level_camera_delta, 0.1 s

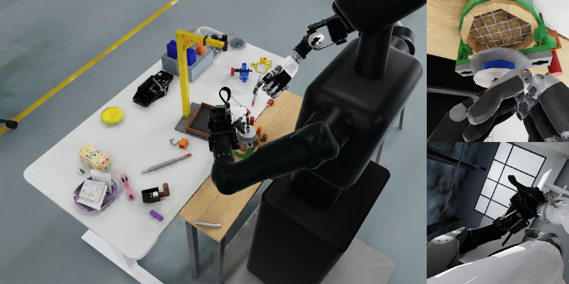R 164 826 901, -65 -27 -71, -45 89 7, 73, tips -14 99 193, -13 193 199, -26 128 150, -48 134 143, -69 139 137. L 136 1034 888, 69 72 -11, 14 1 99, 18, tips 57 137 190, 60 177 200, 60 135 146, 80 139 136, 101 145 128. Camera 1143, 0 78 62, 100 0 0

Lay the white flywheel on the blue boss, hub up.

R500500500500500500506t500500500 L498500500500500500482t500500500i500500500
